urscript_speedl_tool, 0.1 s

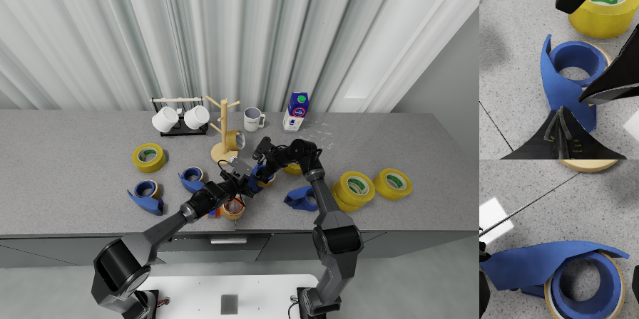R 115 661 432, -43 86 28, 51 -3 86, 99. L 56 674 386, 49 62 62, 79 0 -62, 0. Camera 783, 4 82 58, 100 -4 0

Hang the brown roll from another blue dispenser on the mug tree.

speedl(in_tool([-0.038, 0.029, 0.013, -0.13, -0.16, -0.05]), a=5) # right
rq_move(0) # right
speedl(in_tool([0.000, 0.000, 0.000, 0.00, 0.00, 0.00]), a=5) # left
rq_move(255) # left
